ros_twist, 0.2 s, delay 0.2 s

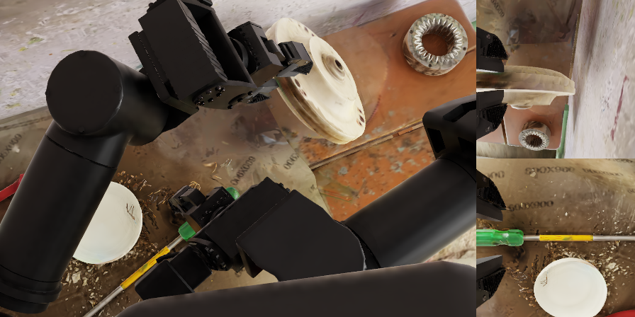R 247 29 58, 17 24 -96, 92 32 24, 45. L 378 -144 164, 4 -48 -88, 8 -87 48, 23. Camera 153 6 891, 20 -8 -98, -36 -93 0

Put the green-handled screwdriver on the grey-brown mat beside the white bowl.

right_twist: {linear: {x: -0.024, y: -0.119, z: 0.049}, angular: {x: 0.00, y: -0.01, z: 0.01}}
right_gripper: {position: 0.045}
left_twist: {linear: {x: -0.007, y: 0.086, z: -0.075}, angular: {x: -0.60, y: -0.06, z: -0.02}}
left_gripper: {position: 0.009}
